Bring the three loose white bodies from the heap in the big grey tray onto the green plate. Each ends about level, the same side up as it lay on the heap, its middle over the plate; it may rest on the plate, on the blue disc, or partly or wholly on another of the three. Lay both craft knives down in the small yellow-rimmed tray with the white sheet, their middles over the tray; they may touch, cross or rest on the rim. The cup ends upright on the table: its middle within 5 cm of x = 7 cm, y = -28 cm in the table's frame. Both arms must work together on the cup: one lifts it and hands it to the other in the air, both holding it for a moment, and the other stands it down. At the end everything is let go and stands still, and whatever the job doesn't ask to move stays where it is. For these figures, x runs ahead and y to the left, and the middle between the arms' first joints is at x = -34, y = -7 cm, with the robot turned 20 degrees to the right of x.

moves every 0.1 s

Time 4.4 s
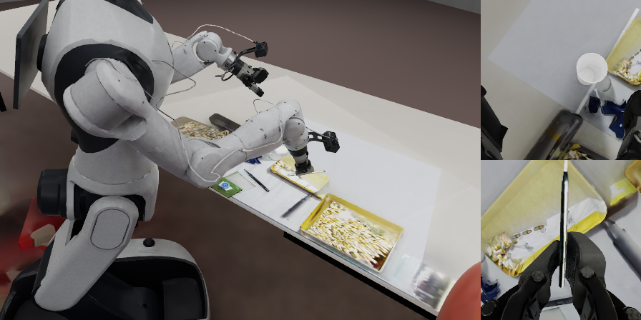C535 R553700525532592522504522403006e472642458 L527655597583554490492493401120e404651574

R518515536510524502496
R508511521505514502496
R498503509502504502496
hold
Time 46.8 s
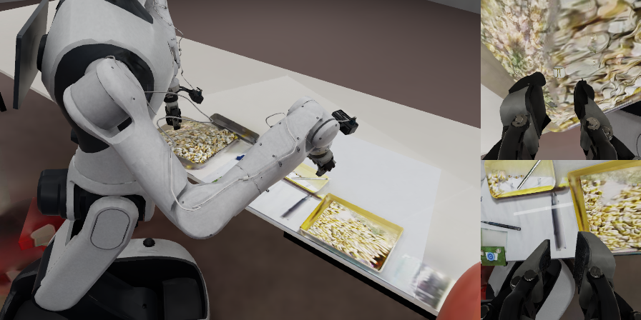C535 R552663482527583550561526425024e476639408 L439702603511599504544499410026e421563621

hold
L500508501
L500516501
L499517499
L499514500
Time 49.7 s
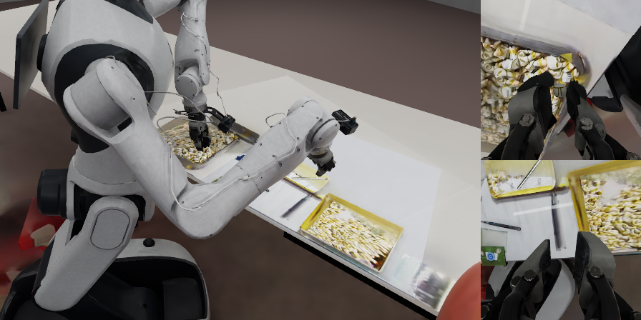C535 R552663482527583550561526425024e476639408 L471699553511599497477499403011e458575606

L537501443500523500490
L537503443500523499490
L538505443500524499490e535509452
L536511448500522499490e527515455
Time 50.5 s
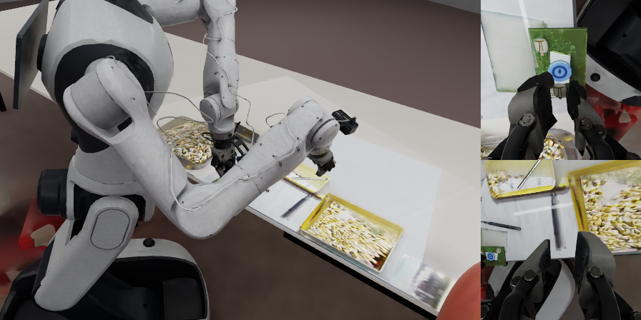C535 R552663482527583550561526425024e476639408 L491704519509599492436499423011e480581576

hold
hold
L500507500
L500514501
L499516501
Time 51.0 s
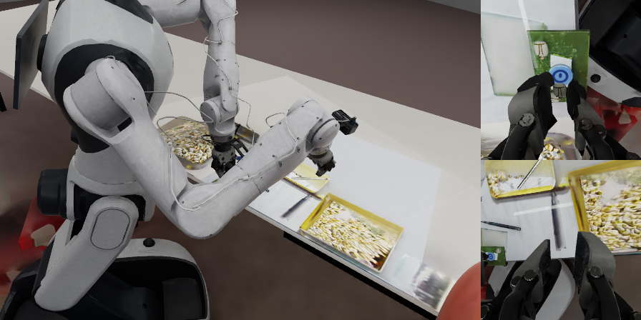C535 R552663482527583550561526425024e476639408 L491707519508599492436499423011e480583576

L499513501
L500510500
L500508500
L500505500500501499514
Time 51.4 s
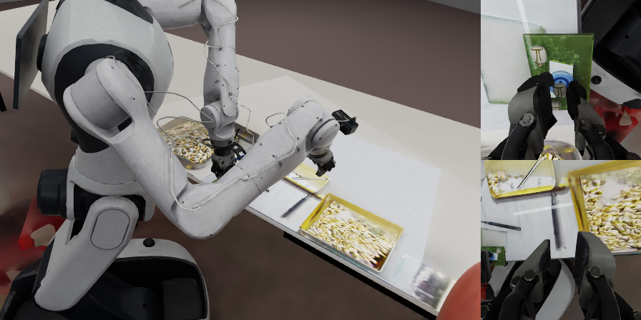C535 R552663482527583550561526425024e476639408 L491710519508599492436499423012e480586575

L500502500500501499512
L500501500500500500509
hold
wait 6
L503488500499502499500
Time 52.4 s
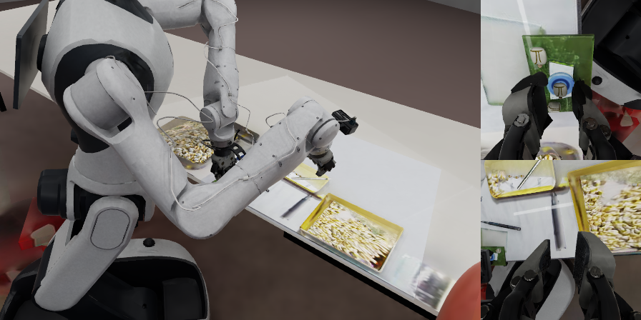C535 R552663482527583550561526425024e476639408 L491710519509599492435499424022e480585575

L505476500499503499500
L525473500499506499500
L542476499498509498500
L558486501499509496500
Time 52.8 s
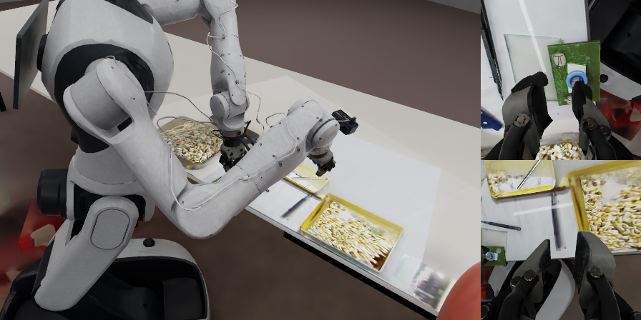C535 R552663482527583550561526425024e476639408 L501702518508599488428498431022e480579575

L560495501499509497500e502505496
L557504501499508497500e503515495
L551509501498507498500
L528507500499504499500
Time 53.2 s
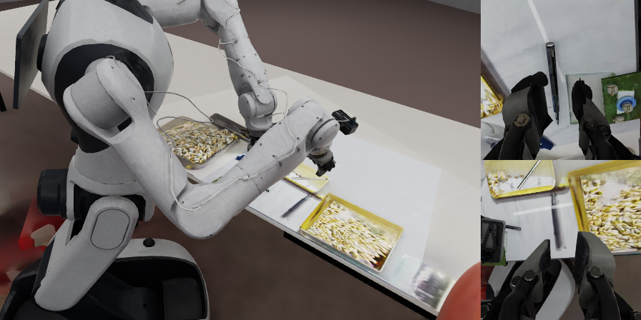C535 R552663482527583550561526425024e476639408 L521703518509598485420498440022e481582572

L511502501
hold
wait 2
L495506508
L489513517500498500500
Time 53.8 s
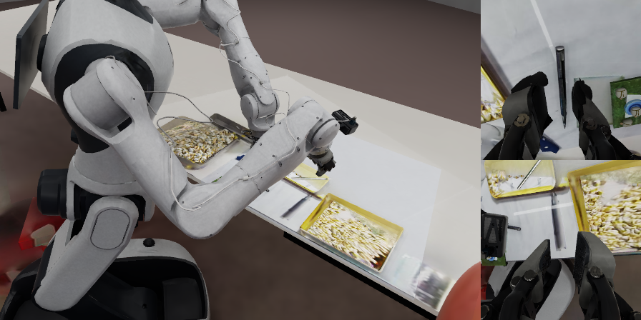C535 R552663482527583550561526425024e476639408 L522704519510598485420499440022e481583572

L486517519
L488517515
L492515509
L495514507
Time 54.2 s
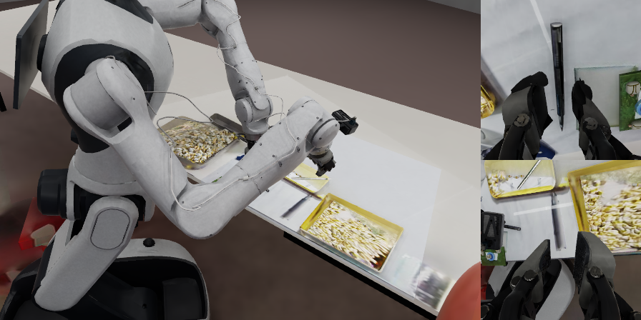C535 R552663482527583550561526425024e476639408 L518710524510598485421499439022e480586575

L498511504
L500509502
L500505500500499500478
L500502500500499500478e499505503
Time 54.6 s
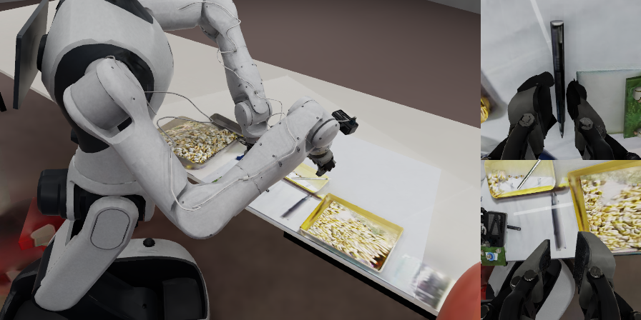C535 R552663482527583550561526425024e476639408 L518713525510598485421499438010e480588575

L500500501500500500489
L500500501500500500492
L500500501500500500492
L499500500500500500492
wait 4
L501487501
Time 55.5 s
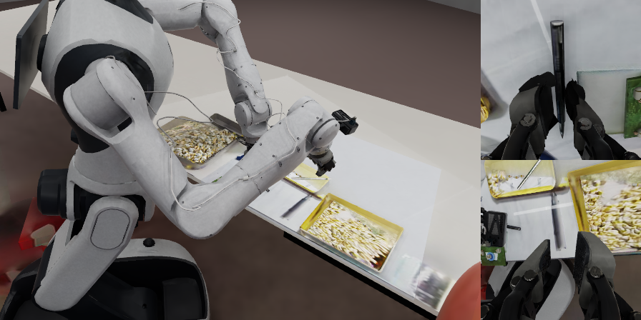C535 R552663482527583550561526425024e476639408 L518713525510598486421499438009e480588576

L503473501
L522464506500497498492
L538463512501494497492
L552475519501493496492
